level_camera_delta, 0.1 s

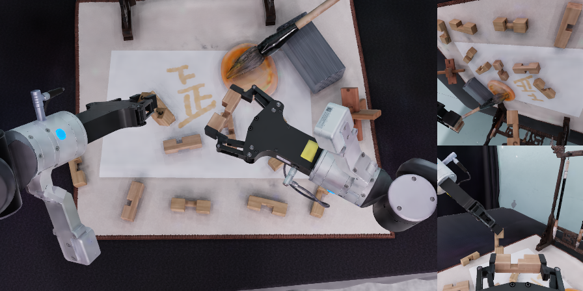R -4 681 267, -87 1 50, 50 1 87, 61. L -121 680 283, 49 67 56, -87 44 23, 17. Camera 860, -2 95 31, 100 2 0

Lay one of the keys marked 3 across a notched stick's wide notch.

R497496502500500501459 L530484511515520514483
